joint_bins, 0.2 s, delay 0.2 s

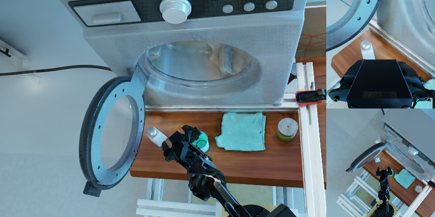R joints 44 -15 66 -18 -10 18, 188 178 114, 53 51 -68, 70 -72 1, 50. Camera 0 -2 823, 34 28 -90, 11 -96 -26

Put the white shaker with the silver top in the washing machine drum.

125 138 126 111 108 134 255
